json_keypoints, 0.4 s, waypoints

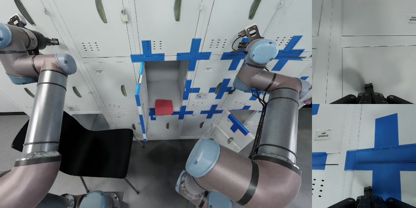R 632 -524 698, 86 -44 -26, 44 89 -8, 0. L 629 525 737, 90 17 -41, -13 98 12, 0. Camera -51 -15 982, 68 1 -73, -1 -100 -2
{"right": {"points": [529.5, -470.1, 729.2, 627.9, -532.5, 698.7, 636.8, -514.6, 697.2]}, "left": {"points": [521.2, 504.6, 786.2, 627.7, 534.5, 738.6, 630.2, 514.8, 736.2]}}

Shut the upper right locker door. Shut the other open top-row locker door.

{"right": {"points": [534.2, -470.2, 727.5, 632.8, -532.2, 696.8, 641.7, -513.9, 695.3]}, "left": {"points": [520.0, 505.8, 785.2, 626.4, 535.9, 737.6, 629.1, 515.9, 735.1]}}
